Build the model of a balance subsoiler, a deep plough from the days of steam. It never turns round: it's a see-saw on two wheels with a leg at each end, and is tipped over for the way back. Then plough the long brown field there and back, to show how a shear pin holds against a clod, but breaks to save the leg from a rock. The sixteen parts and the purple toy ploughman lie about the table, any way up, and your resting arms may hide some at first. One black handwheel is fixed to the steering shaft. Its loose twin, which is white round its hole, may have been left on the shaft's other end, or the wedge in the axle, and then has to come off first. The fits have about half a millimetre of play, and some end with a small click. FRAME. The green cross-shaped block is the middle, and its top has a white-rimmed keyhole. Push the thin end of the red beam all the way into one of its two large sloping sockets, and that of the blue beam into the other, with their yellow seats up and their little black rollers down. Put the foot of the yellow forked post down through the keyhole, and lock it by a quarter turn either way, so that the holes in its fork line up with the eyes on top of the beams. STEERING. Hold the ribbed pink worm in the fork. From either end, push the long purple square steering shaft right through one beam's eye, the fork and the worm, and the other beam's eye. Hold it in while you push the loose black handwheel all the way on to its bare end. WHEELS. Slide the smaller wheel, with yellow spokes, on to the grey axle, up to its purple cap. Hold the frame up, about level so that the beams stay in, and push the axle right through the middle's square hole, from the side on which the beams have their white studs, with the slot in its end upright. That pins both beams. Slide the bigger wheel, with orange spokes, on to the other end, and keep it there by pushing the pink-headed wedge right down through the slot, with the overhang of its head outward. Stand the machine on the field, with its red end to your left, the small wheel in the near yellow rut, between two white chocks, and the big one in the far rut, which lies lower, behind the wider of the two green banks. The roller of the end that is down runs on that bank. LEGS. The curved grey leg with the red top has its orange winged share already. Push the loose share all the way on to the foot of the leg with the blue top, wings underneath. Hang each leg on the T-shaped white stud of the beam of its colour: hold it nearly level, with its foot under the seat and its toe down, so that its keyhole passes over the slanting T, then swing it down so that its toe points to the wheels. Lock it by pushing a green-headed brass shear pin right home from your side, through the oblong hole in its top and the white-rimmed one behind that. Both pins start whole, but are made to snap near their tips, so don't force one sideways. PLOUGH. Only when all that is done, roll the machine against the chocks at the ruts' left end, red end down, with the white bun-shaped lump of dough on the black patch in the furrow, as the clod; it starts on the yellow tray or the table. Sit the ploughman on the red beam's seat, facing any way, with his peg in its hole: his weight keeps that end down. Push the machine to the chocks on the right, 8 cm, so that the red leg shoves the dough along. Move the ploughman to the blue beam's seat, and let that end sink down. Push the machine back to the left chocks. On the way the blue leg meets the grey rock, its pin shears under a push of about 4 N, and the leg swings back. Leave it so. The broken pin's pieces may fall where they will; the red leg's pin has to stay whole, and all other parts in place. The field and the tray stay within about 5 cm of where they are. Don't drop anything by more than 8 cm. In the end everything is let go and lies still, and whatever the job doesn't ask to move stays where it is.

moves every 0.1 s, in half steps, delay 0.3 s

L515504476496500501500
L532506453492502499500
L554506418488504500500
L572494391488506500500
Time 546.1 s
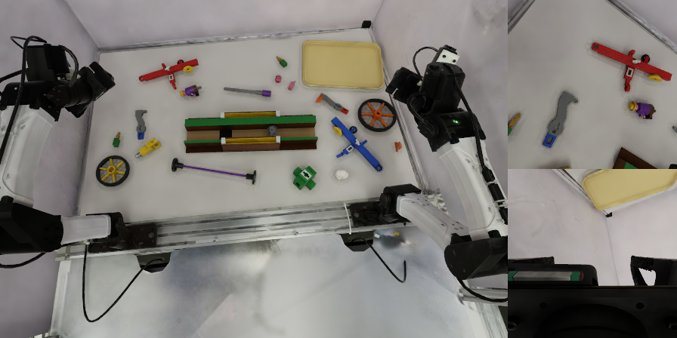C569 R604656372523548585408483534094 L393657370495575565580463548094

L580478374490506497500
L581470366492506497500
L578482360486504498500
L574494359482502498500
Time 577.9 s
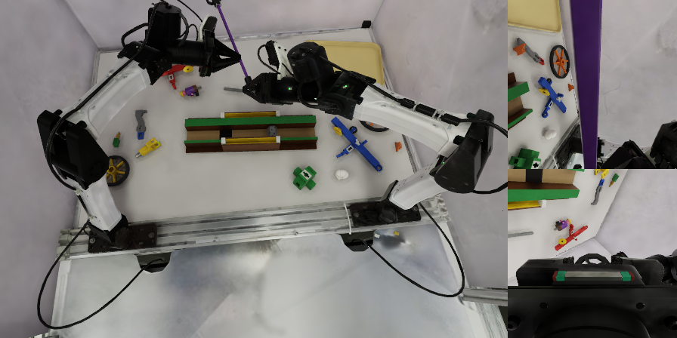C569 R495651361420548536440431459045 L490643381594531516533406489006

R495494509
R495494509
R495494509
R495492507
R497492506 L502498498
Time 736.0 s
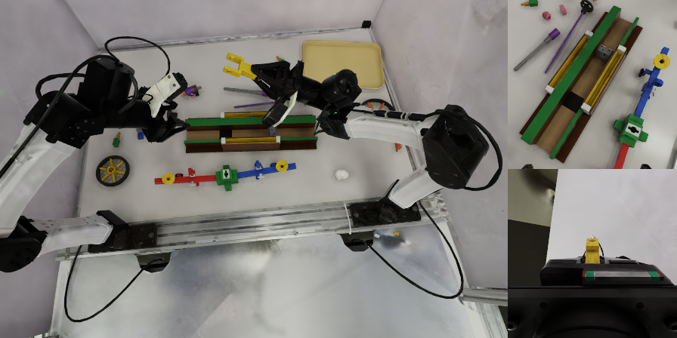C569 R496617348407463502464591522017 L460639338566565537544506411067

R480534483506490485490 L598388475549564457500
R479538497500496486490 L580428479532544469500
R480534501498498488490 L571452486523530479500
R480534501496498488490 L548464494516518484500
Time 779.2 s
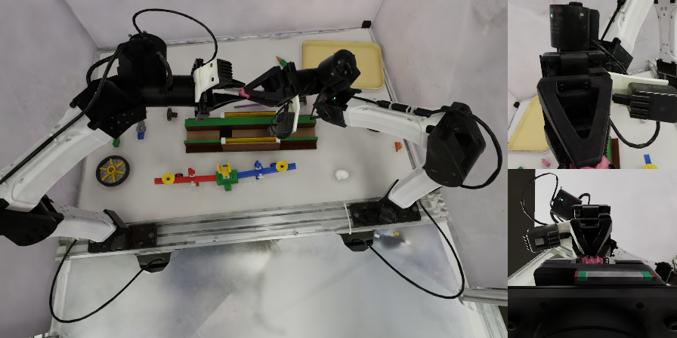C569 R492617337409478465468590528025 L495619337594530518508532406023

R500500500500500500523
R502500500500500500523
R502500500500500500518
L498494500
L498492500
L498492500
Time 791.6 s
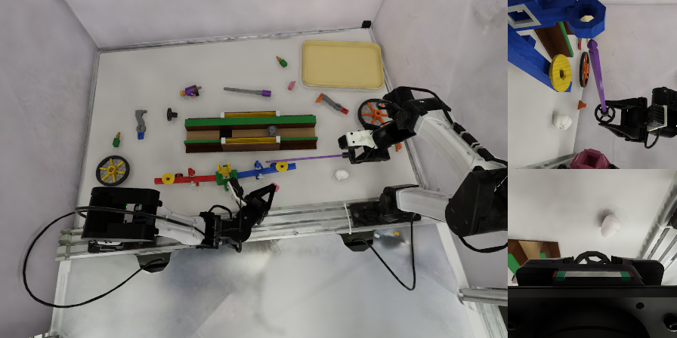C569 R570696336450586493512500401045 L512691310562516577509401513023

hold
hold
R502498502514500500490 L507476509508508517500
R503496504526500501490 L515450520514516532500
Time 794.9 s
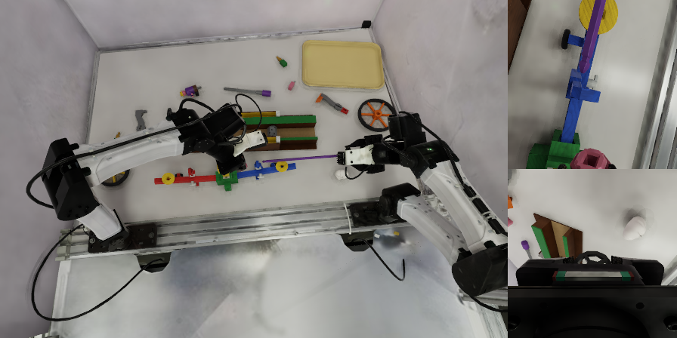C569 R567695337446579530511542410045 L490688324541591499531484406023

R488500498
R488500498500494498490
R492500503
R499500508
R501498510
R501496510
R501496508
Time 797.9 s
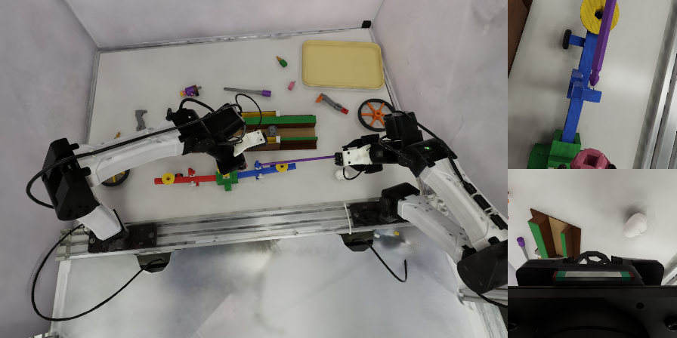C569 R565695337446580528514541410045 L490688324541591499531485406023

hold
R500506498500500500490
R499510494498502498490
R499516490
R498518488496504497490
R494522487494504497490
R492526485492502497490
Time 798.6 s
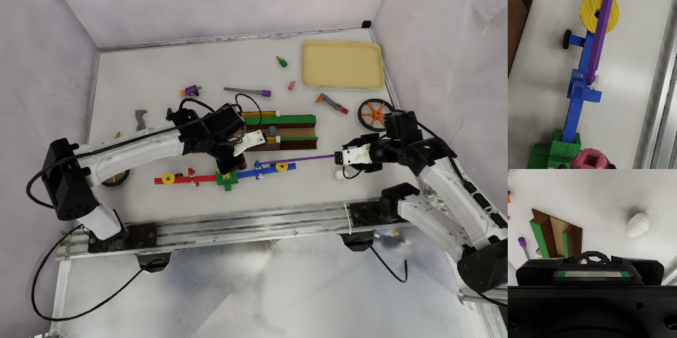C569 R565695337447580529514542410045 L490688324541591499531485406023

R492528487492504497490
R492528487492502497490
R490526487492502497490
R490524487494502497490
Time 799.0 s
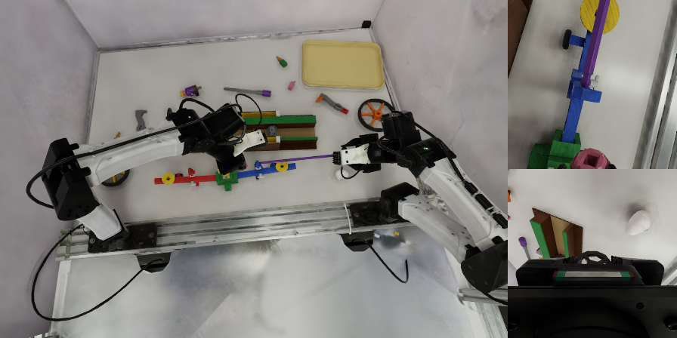C569 R564695337447580529513542410045 L490688324541591499531485406023

R491520491496502497490
R493514493
R494510497498502498490
R494506499498500500490
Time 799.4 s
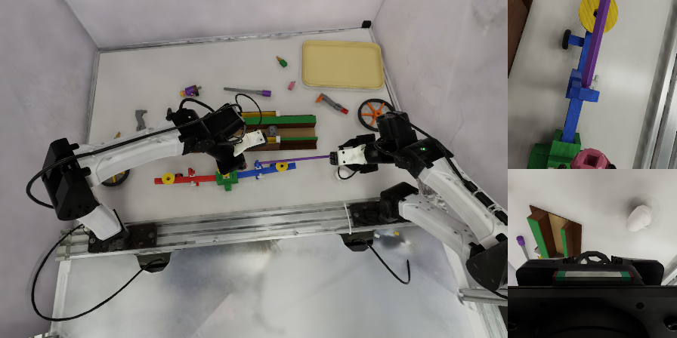C569 R562695337447580528513541410045 L490688324541591499531485406023

R492500501500500502490
R494500501
R494500499
R494500499
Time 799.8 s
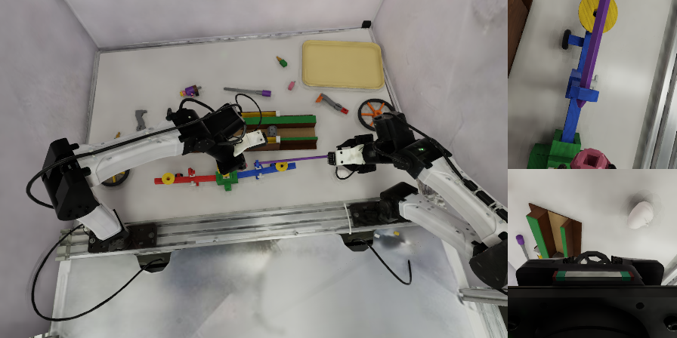C569 R561695337447580529513541410045 L490688324541591499531485406023

R494500499
R496500499
R496500499
hold
hold
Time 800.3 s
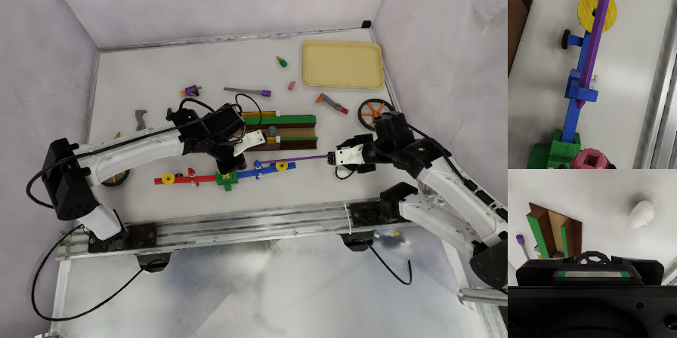C569 R560695337447580529513541410045 L490688324541591499531485406023

hold
hold
hold
R484494502502498502490 L486486502498510502500
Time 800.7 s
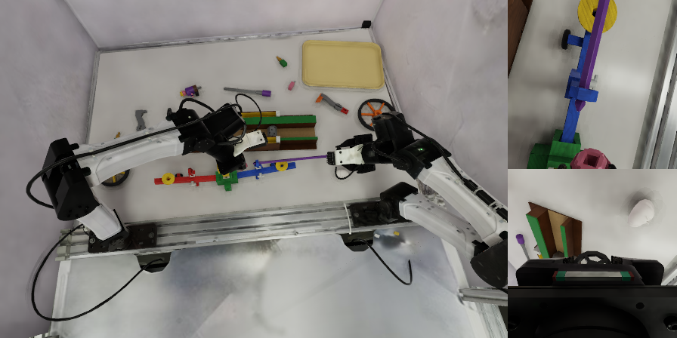C569 R560695337447580529513541410045 L490688324541591499531485406023

R470488504 L471474506497518504500
R458488504 L444466507491534507500
R454488506503500504490 L420472503483548508500
R455492508 L414498487479552509500
R459498508504504501490 L420522474475552507500
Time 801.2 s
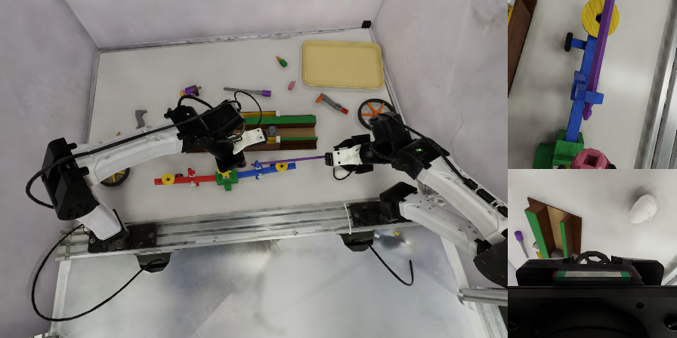C569 R558695336446580528515541410045 L489685326542591499529486405023

R459498510504506501490 L443540463477542507500
R459496510502506502490 L461548463478532505500
R474494514504506501490 L475546465480522505500
R488492514504506499490 L480544468481514507500
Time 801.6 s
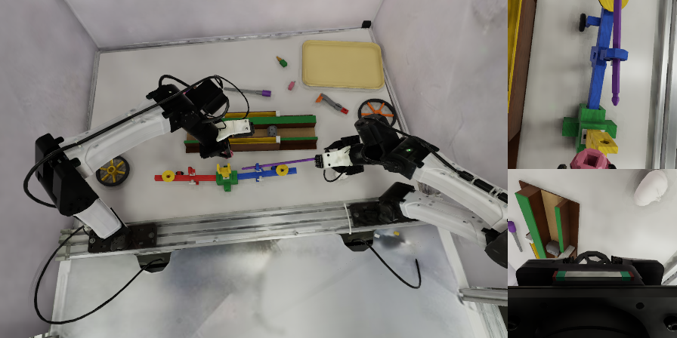C569 R550696335445580526517541410045 L478681330540591488510483402023

R498490514504506499490 L484534474483510506500
R503494510504504497490 L485532478485506506500
R503494510 L485532478485506506500
R503494510 L485532478485504506500
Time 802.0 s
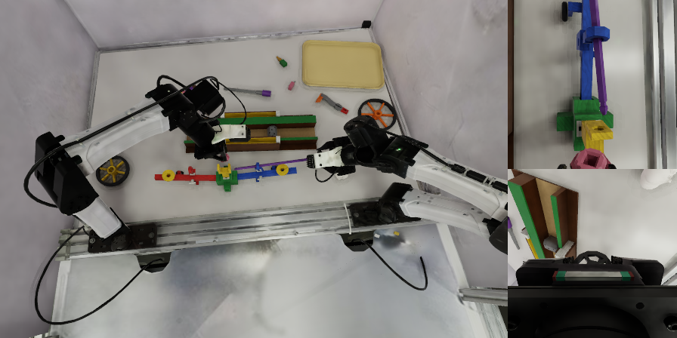C569 R546696335445579525516540410045 L477683328539591484503481402023

R503494508 L485528482485504506500
R503496506 L490516485489502506500
L495504491494502503500
L497498494
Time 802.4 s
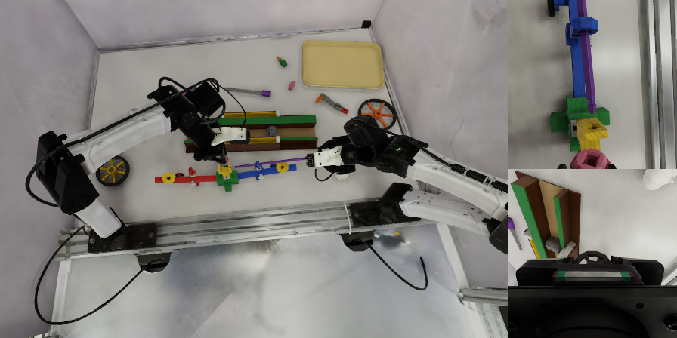C569 R546696336445579527515541410045 L476685327538591480502478402023

L500496498
hold
hold
L502496502
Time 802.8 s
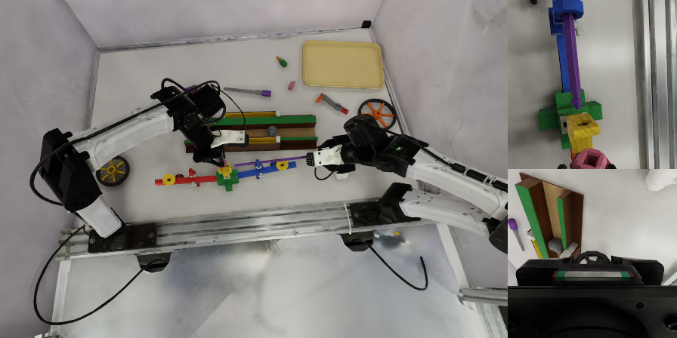C569 R546695336446579528515542410045 L475687325536590476501474403023

L502496502
L502496502
L502496502
L500496502
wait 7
L504500499504498499500
L508502497504496499500
L506502499504496499500
L504502501504496499500
hold
hold
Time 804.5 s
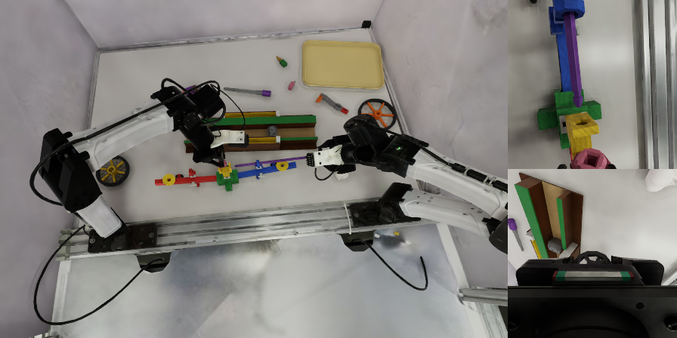C569 R546695336446579528515542410045 L475687325536590476502474403023

hold
hold
hold
hold
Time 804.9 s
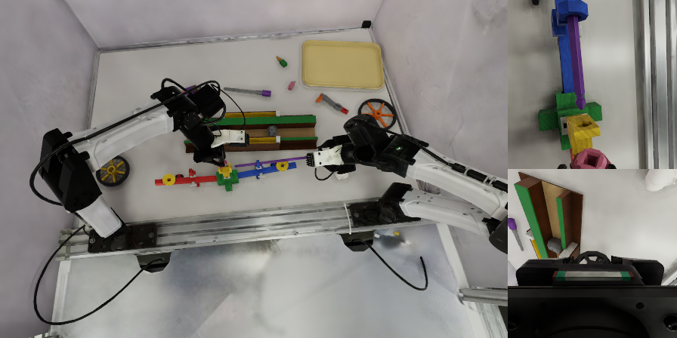C569 R546695336446579528515542410045 L475687325536590477503474403023

hold
hold
hold
hold
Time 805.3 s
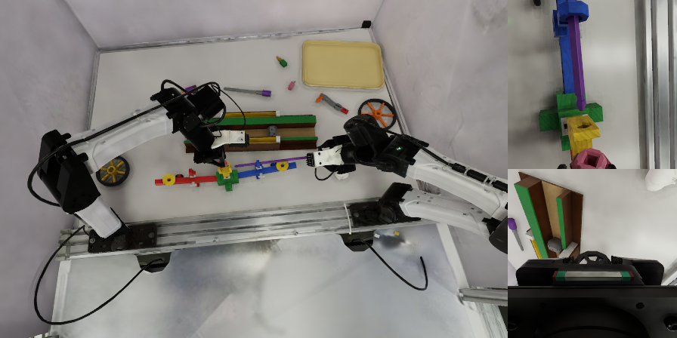C569 R546695336446579528515542410045 L476687325536591478503475403023

hold
L501508496498502500500
L503514494498504500500
L505520491496506501500
L505518493498506498500
L506518497
L504518497
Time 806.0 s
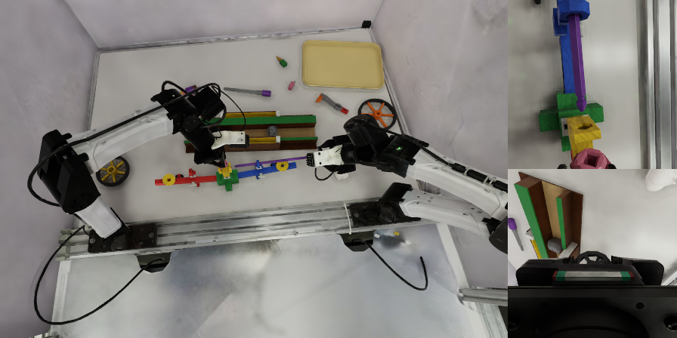C569 R546695336446579528515542410045 L476688325536591478503476403023

L504516497
L501516496
L500514498
L498512498498502502500
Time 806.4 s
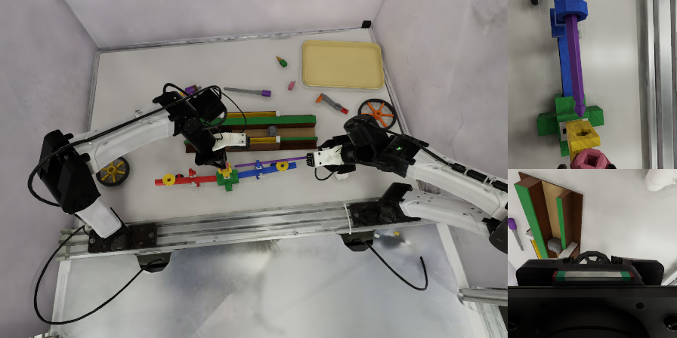C569 R546695336446579528515542410045 L476689325537590478502476403023

L498508500500500502500
L498508500
L498508500
L498508500
L498508500
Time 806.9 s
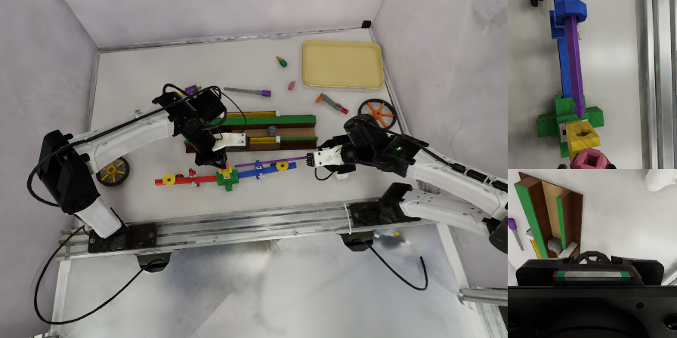C569 R546695336446579528515542410045 L476689325537590478502476403023

L498508500
L498508500
L498508500
L498508500
L498508500
L498504500497500508500
L496500503496498517500
L496500503495498523500
L494502501494498529500
L490504499492498531500
L490506499492496533500
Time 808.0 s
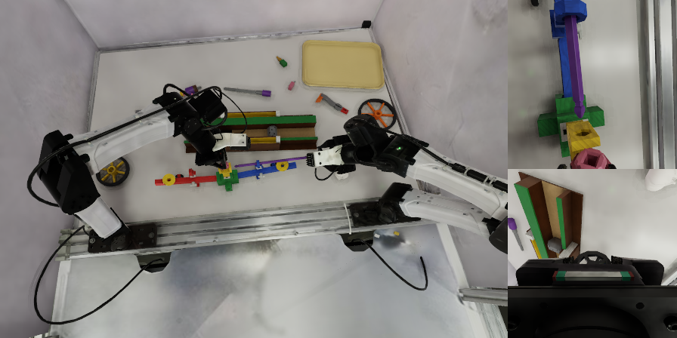C569 R546695336446579528515542410045 L476689325535591479502477403023

L490508499493496535500
L488510500491496536500
L488514498492496533500
L488518498492496533500
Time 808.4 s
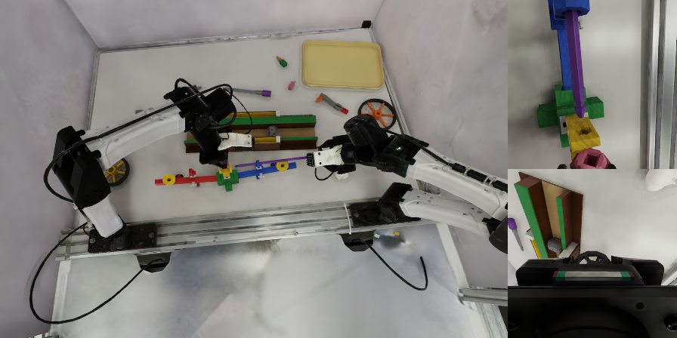C569 R546695336446579528515542410045 L477689325524594478505476403023

L488522498492496529500
L490526497492496529500
L488532498491496523500
L488538498492498519500
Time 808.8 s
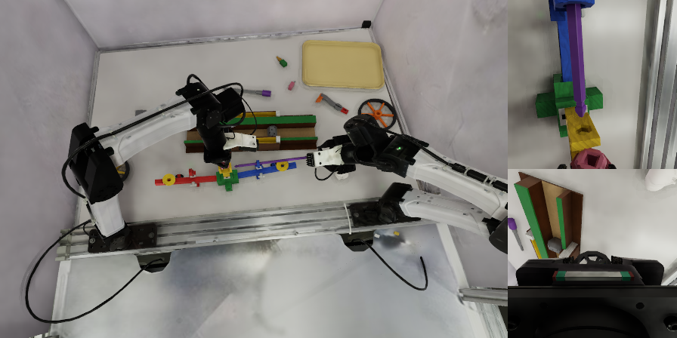C569 R546695336446579528515542410045 L477688325513596477508475403023

L488544498492498517500
L488548498492498515500
L488550498492498515500
L490554497492498515500
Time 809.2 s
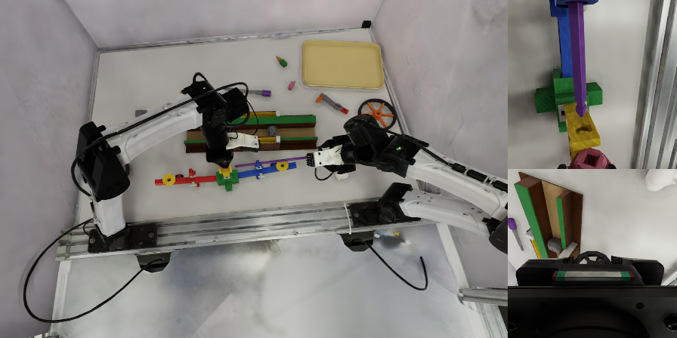C569 R546695336446579528515542410045 L477688325509597476510475404023

L500500500500500500500
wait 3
L498496502500500486500
L495488505500500472500
L495486505501502464500
L499484506498502458500
L505486505500502458500
L506486503503502459500
L508486503502504469500
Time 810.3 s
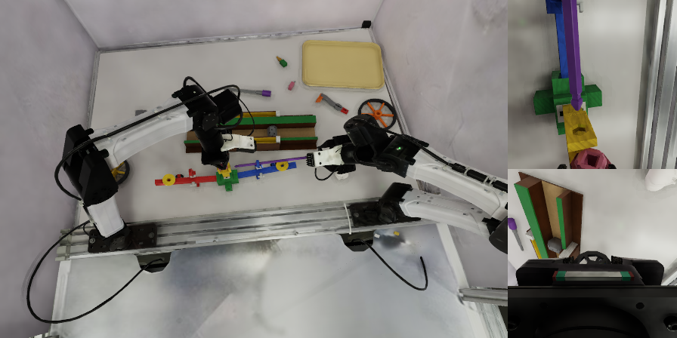C569 R546695336446579528515542410045 L475689324517596478507476403023

L509488505501504480500
R504502501 L511490507498504486500
R502502502 L511490507498502488500
L509490507498502488500
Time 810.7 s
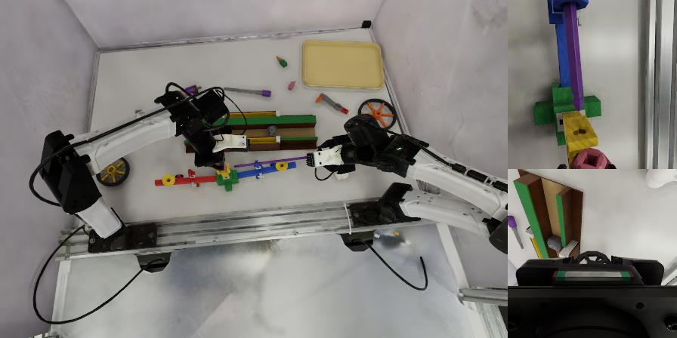C569 R546695336445579527515542410045 L475689323531593479505476403023

L509490505498502488500
L509490505499502490500
L506490501499502492500
L502490498
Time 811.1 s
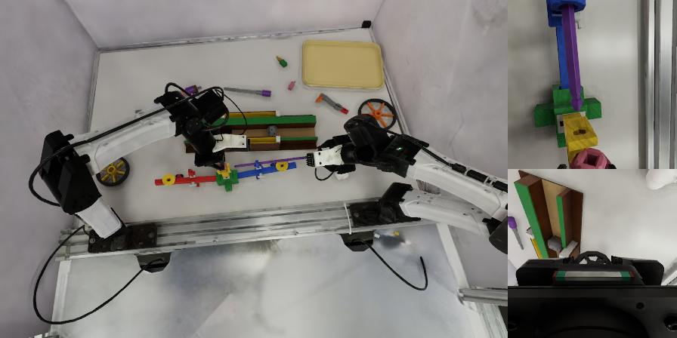C569 R546695336445579527515542410045 L475689324532592479504476403023

L500492498
L498492498
L498494498
L498494498
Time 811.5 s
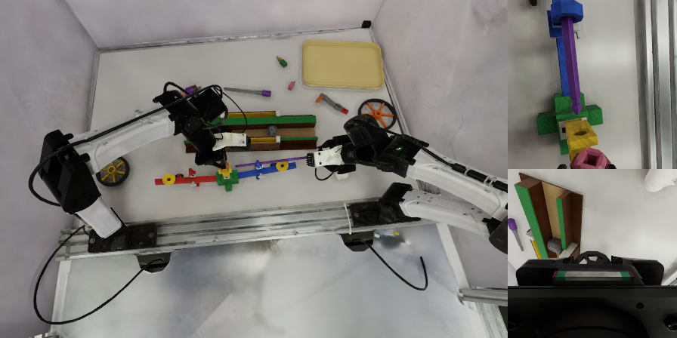C569 R546695336446580528515542410045 L476688324536591478501476403023

L498494498
L498494498
hold
hold
hold
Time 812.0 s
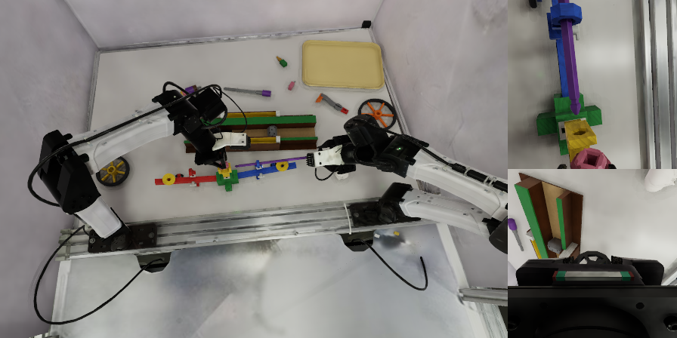C569 R546695336446580528515542410045 L476688324536591478501476403023

hold
hold
hold
hold
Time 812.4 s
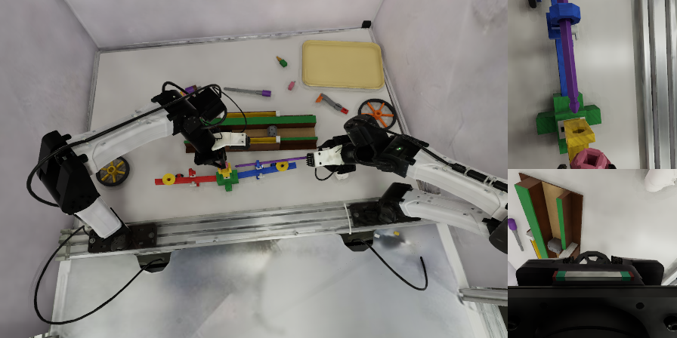C569 R546695336446580528515542410045 L476687324536591478501476403023

hold
L503510504499496504500
L501518504499496506500
L501524506497494506500
L501524506499496506500
L501528506499496506500
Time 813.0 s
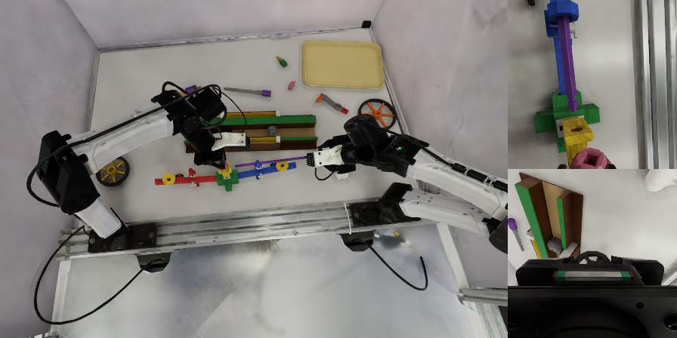C569 R546695336446579528515542410045 L476687324536591478502475403023

L501530506499498506500
L501534506499498506500
L501536506
L501536506
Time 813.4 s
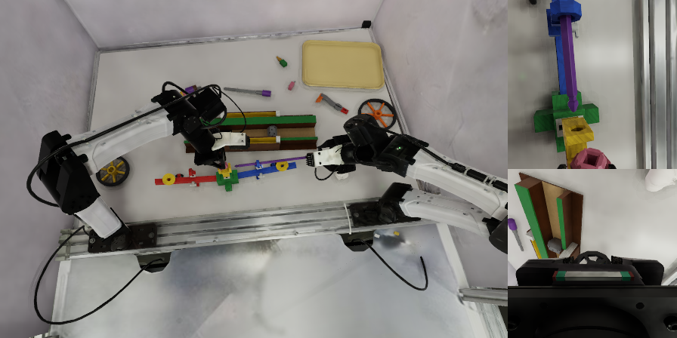C569 R546695336446580528515542410045 L476687324536591478504475403023

L501534504
L500530502500502502500
L500524502502504500500
L498522502
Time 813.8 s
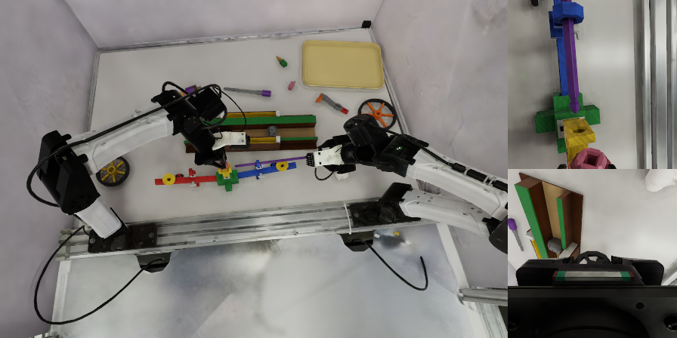C569 R546695336446580528515542410045 L476687324536591478504475403023

L501514504
L501512504
L500514502
L500514502
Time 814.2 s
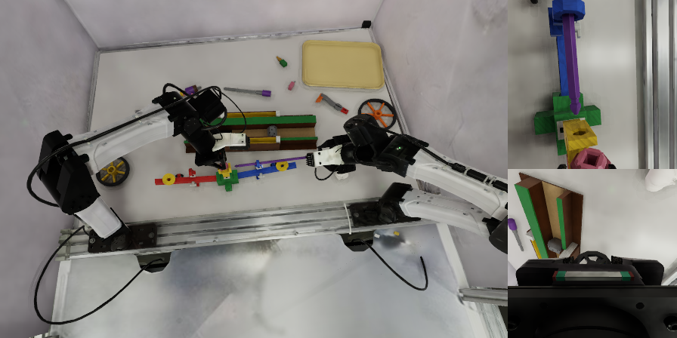C569 R546695336446580528515542410045 L476689324536591478504475403023

L500514502
L498512502
L498510500
L498510500
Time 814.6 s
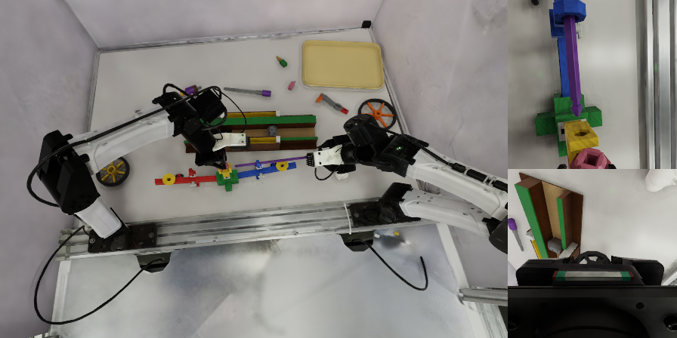C569 R546695336446580528515542410045 L476689324537590479503476403023

L498510500
L496508499500500512500
L494506497499500520500
L492506497498500529500
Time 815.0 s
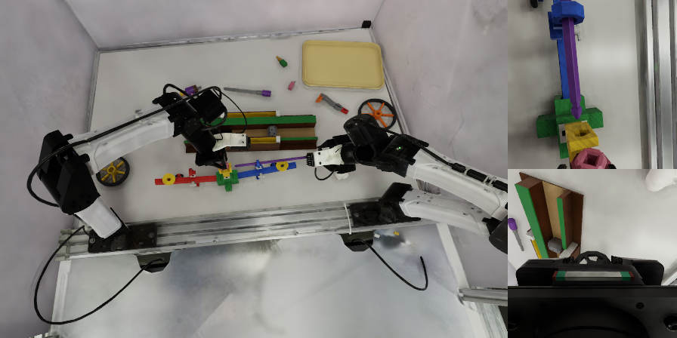C569 R546695336446579528515542410045 L476689324537590478502476403023

L490508499497498535500
L488508498497498539500
L485510496497496539500
L485512496497496541500
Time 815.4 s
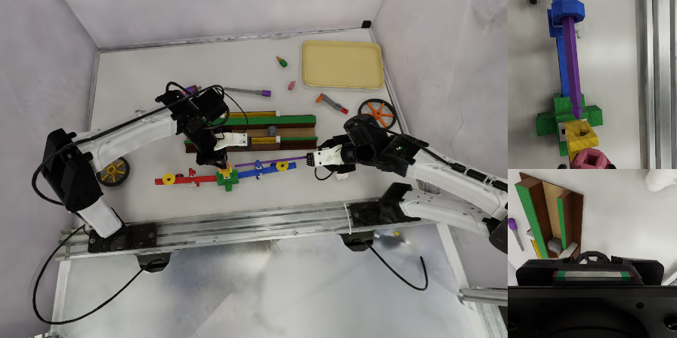C569 R546695336446579528515542410045 L477689325533592477503475403023

L483514496499496540500
L486518498499496540500
L483522496499496538500
L486526498499496536500
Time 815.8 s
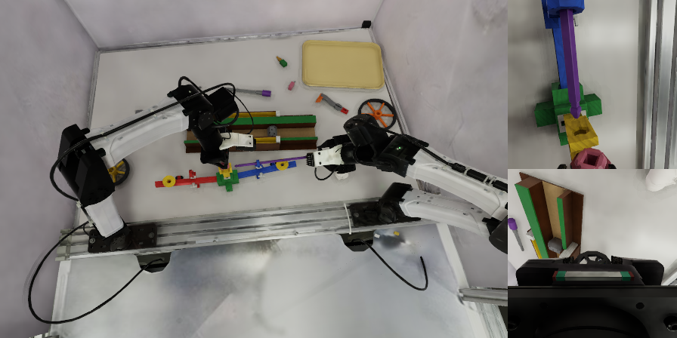C569 R546695336446579528515542410045 L477689324522595475505474404023

L486530498499496534500
L484536498498496529500
L483542496499496524500
L483548496499498522500
